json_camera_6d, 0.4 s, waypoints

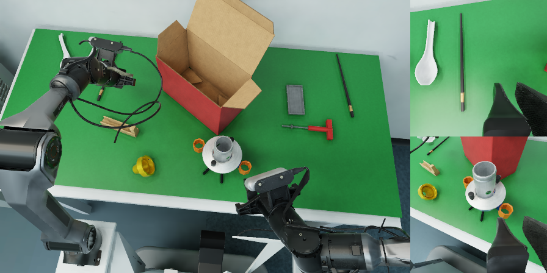R 115 107 713, -29 -40 87, 94 -29 18, 29. L -252 -174 895, 9 -14 99, 96 26 -5, 22. Camera 861, 0 -38 -93
{"right": {"position": [0.115, 0.107, 0.713], "rotation": [-0.179, -0.868, -0.463, 0.939, -0.291, 0.183], "gripper": 0.029}, "left": {"position": [-0.252, -0.174, 0.895], "rotation": [0.247, -0.957, -0.153, 0.965, 0.258, -0.052], "gripper": 0.022}}

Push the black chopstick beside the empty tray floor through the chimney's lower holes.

{"right": {"position": [0.125, 0.102, 0.714], "rotation": [-0.193, -0.853, -0.484, 0.947, -0.291, 0.134], "gripper": 0.030}, "left": {"position": [-0.286, -0.207, 0.919], "rotation": [0.207, -0.967, -0.148, 0.974, 0.217, -0.062], "gripper": 0.022}}
